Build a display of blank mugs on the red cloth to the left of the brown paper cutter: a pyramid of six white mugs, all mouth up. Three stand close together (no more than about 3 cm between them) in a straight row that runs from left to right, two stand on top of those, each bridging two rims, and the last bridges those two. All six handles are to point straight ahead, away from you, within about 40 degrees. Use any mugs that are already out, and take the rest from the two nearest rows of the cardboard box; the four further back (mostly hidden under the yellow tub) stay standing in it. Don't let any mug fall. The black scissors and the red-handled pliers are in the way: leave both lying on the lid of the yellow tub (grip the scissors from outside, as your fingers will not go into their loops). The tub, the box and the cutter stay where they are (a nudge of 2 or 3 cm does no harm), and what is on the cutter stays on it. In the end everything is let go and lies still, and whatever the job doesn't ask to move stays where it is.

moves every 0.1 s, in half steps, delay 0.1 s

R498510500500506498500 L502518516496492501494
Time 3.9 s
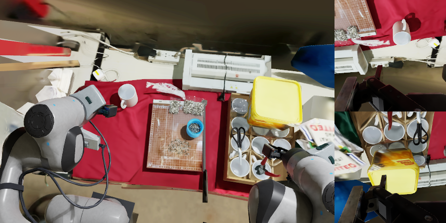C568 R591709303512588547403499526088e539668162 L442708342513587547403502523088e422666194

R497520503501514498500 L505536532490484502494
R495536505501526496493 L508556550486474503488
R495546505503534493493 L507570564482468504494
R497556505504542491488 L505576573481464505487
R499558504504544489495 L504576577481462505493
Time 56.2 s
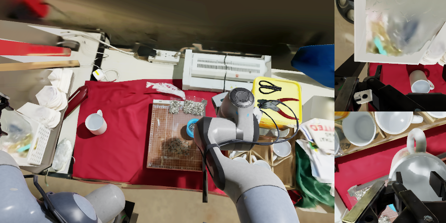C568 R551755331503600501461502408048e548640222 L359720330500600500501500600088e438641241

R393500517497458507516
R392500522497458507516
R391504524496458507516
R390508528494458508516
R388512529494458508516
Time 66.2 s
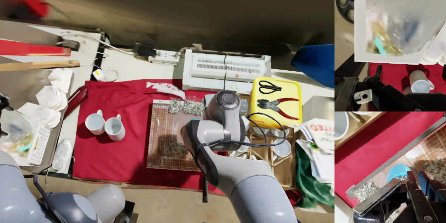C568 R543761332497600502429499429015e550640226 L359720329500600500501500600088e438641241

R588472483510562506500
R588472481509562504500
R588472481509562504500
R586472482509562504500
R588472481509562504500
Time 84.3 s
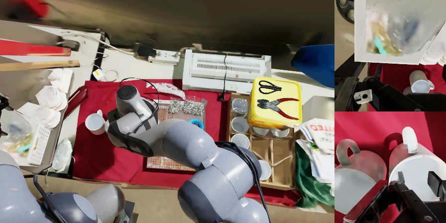C568 R459789341495599489591500458042e530662271 L359720329500600500501500600088e438641241

R499506496500502500521
R501506496500500500521
R501506496500500500521
R501506496498500500521
R501506496498500500521
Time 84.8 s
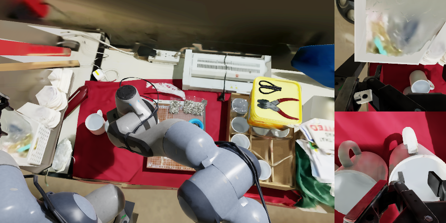C568 R459789341495599489590500457043e530662272 L359720329500600500501500600088e438641241

R501506496498500500521
R501506496498500500472
R501506496498500500472
R501506496500500500472
R501506496
R501504496500500500481
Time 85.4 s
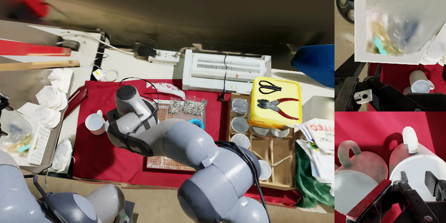C568 R458790341494599489590500457020e530662272 L359720329500600500501500600088e438641241

R506496499
R506490501
R500500500
hold
hold
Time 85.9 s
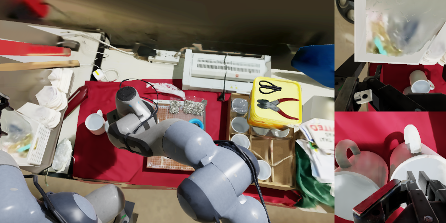C568 R458791341494599489590500457015e529663272 L359720329500600500501500600088e438641241

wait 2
R500478498505500497500
R500454500513500493500
R504424499518502490500
R507396496520504489500
R536398487514518490500
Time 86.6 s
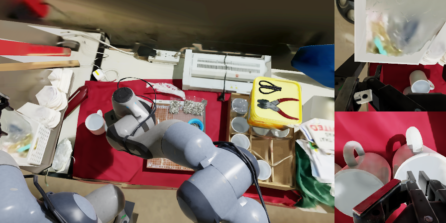C568 R457788342497600494590501456015e529661271 L359720329500600500501500600088e438641241

R567412480508532492500
R595440477503544493500
R607464475499552494500
R604476471497554497500
R597480469496556501500
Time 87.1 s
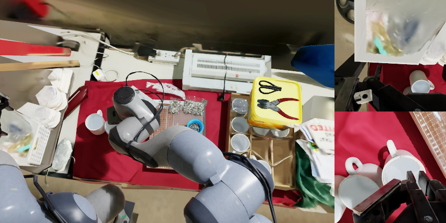C568 R466776342501600501578500438015e533654262 L359720329500600500501500600088e438641241

R590480470497556503500
R588478471499556504500
R586476471499558504500
R584474472499558504500
R584474472499558504500
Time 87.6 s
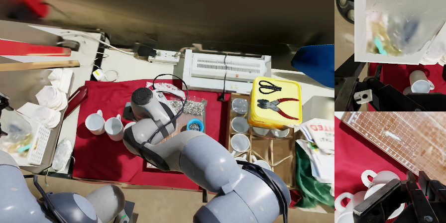C568 R482775340502600500552499414015e538649256 L359720329500600500501500600088e438641241

R584474474499556504500
R582474474499556506500
R582476472499556506500
R582476472501558506500
R582476472501558506500
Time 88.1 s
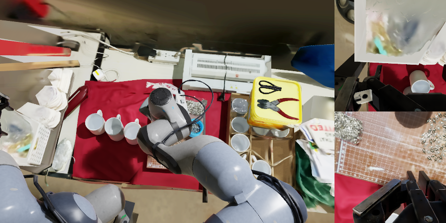C568 R497774339503600499519499402015e543646250 L359720329500600500501500600088e438641241

R580478473501558506500
R578478473501556506500
R578480473501556506500
R576480474501558506500
R576480474502558508500
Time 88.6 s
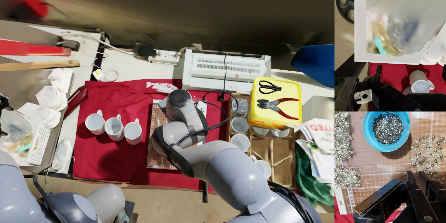C568 R514773337504600499480500402015e547643244 L359720329500600500501500600088e438641241

R576480474502558508500
R576480476502556508500
R576480476502556508500
R574480476502558508500
R573480477502558508500
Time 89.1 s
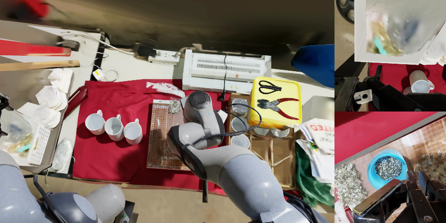C568 R527772335503600499450501413015e551642240 L359720329500600500501500600088e438641241

R572480475502558508500
R571480477502556508500
R571480477503556505500
R571480477503558505500
R571482477503558505500
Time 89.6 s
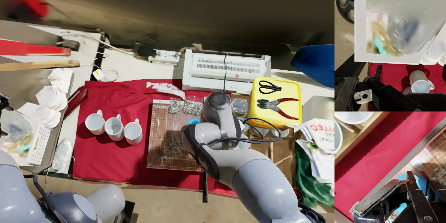C568 R542771333503600498423501436015e554641236 L359720329500600500501500600088e438641241

R573482479503556505500
R575482478503556505500
R575482478503556505500
R575480478503556505500
R573480479505556503500
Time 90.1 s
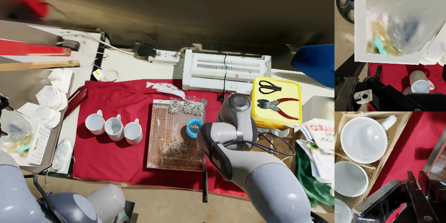C568 R558771331502600498404501471015e556640233 L359720329500600500501500600088e438641241

R573480480505556503500
R569480479505552503500
R551482482503538503500
R545482483502534501500
R538484485502530501500
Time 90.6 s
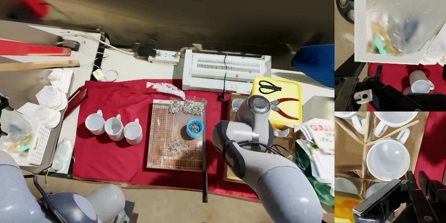C568 R569770330501600498400501499015e558640232 L359720329500600500501500600088e438641241

R536482485502528501500
R534482486502524501500
R525482486502518501500
R521482487502514501500
R520482487502514501500
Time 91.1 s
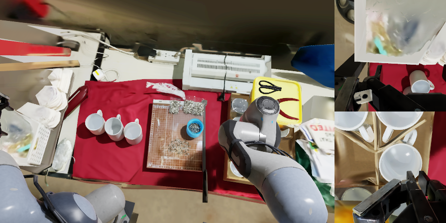C568 R575770329500600498401501515015e558640232 L359720329500600500501500600088e438641241

R520482489502514501500
R522482489502514501500
R522482489502514501500
R518482490502510501500
R512482491502506501500
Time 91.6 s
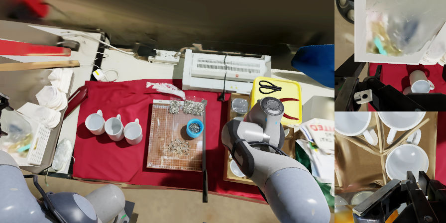C568 R578770328500600498403501523015e559640232 L359720329500600500501500600088e438641241

R506482492
R503482493
R503482493
R503482493
R500486492
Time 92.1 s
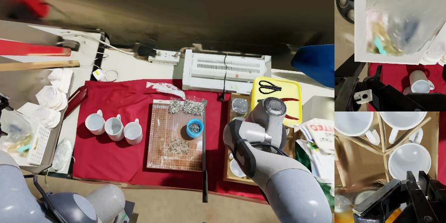C568 R579769329500600499403500525015e559640231 L359720329500600500501500600088e438641241

R497492488
R495498489
R496502493
R498504499
R499504502
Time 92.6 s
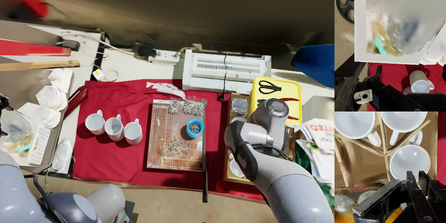C568 R580768327500600500403500525015e559640228 L359720329500600500501500600088e438641241

R499502504
R499502504
R499502504
R499502504
R499502504
R499502504
R499502504
R501502504
R501502504
R501502504
R501502504
R501502504
R501502504
R501502504
R501524504
R501546506
R499570506
R500586510
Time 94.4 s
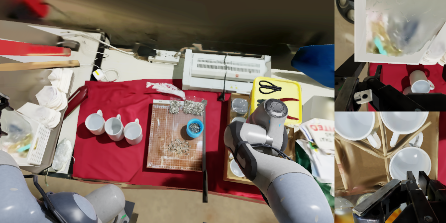C568 R579770327500600498403500525015e559640231 L359720329500600500501500600088e438641241

R497590507
R497588503
R496574501
R496562499
R496538499
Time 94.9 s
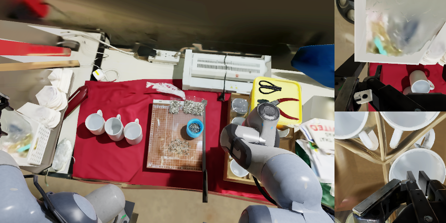C568 R580785328500600497403501524015e560642243 L359720329500600500501500600088e438641241

R495520497506502501500
R495506497506502501500
R495500497506502501500
R495498497506502501500
R495498497506502501500
